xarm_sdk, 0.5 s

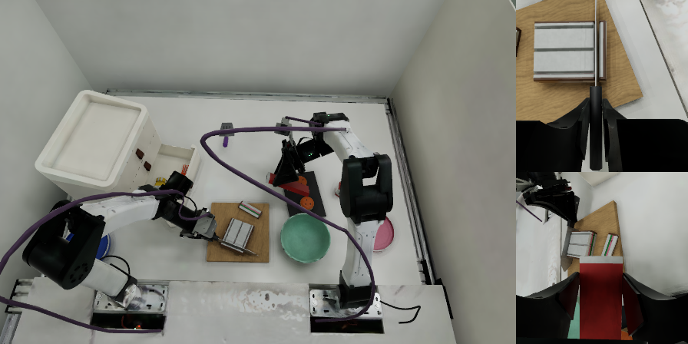R 336 -103 138, -24 88 -41, 78 -8 -62, 50. L 172 87 54, -27 -76 -59, -94 34 0, 14. Camera -89 -42 963, 47 0 -88, 3 -100 2
right.set_servo_cartesian([336.3, -103.5, 137.7, -123.2, -41.7, 38.8])
right.set_gripper_position(469)
left.set_servo_cartesian([172.3, 87.4, 53.7, -179.7, -53.8, -109.9])
left.set_gripper_position(130)

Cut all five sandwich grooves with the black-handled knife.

right.set_servo_cartesian([336.1, -103.5, 137.7, -123.2, -41.5, 38.7])
right.set_gripper_position(331)
left.set_servo_cartesian([166.0, 91.0, 69.7, -180.8, -53.6, -109.3])
left.set_gripper_position(0)
